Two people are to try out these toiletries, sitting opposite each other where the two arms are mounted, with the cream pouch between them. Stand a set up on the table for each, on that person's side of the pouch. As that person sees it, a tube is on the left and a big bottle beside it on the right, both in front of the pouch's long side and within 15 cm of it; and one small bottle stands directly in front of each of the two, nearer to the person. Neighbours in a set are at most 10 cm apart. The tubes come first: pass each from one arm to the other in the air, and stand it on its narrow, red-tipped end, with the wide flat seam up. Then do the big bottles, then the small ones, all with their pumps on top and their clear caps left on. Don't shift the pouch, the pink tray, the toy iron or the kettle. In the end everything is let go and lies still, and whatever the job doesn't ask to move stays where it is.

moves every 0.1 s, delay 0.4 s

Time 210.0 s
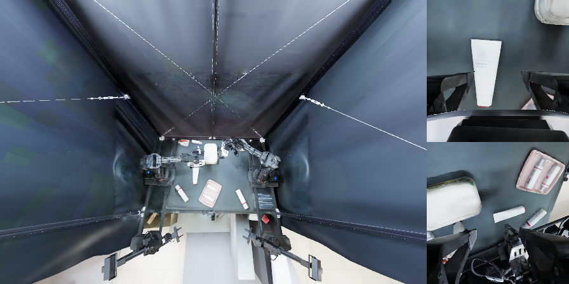C564 R518752337461588472510534593060 L468786319499600497400499494060

L494512482
L496512484
L496511483
L497511486
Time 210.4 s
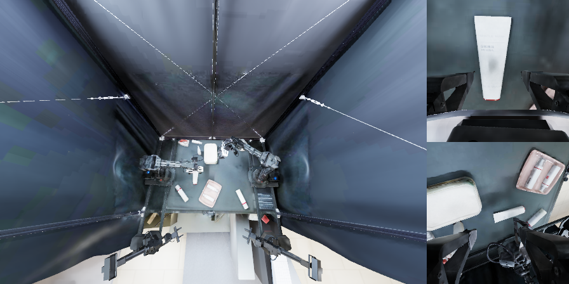C564 R518752337461588472510534593060 L465793307498600498400498497060

L497511489
L498510492
L497510493
L498508494
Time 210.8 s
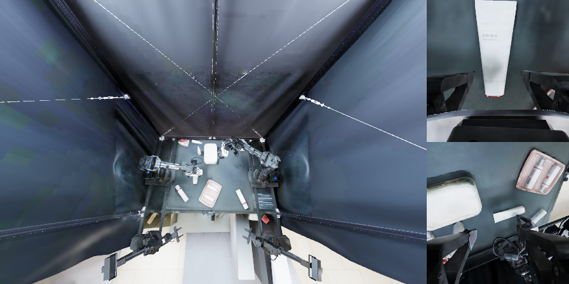C564 R518752337461588472510534593060 L463797302500600499400500498060

L498509495
L498510496
L499511496
L498508497
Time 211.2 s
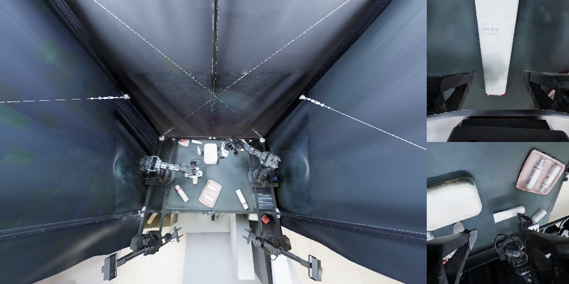C564 R518752337461588472510534593060 L463799300501600499400501498060

L499505497
L499503498
L498503498
L499503498
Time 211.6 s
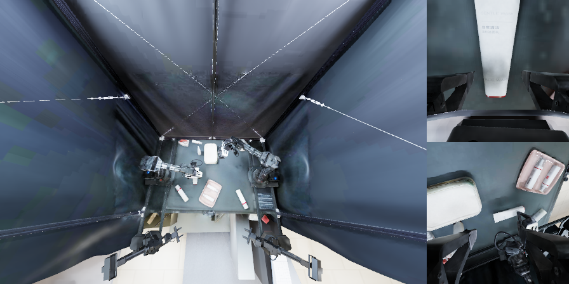C564 R518752337461588472510534593060 L463801299501600499400501498060

L499503498
L499502498
hold
hold
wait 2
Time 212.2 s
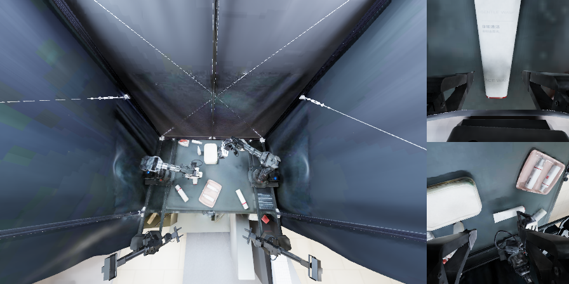C564 R518752337461588472510534593060 L463802299500600499400500498060

L500508500
L500516501
L501521501
L501523500
L500519500
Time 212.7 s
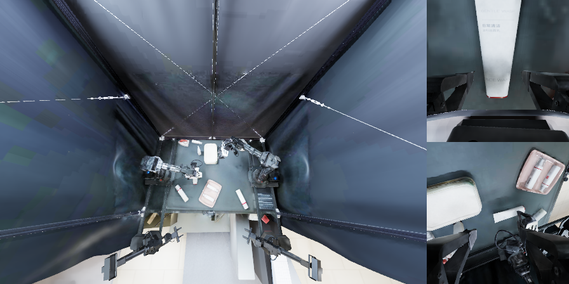C564 R518752337461588472510534593060 L462803299500600499400500499060

L500515501
L500508501
L500504500
hold
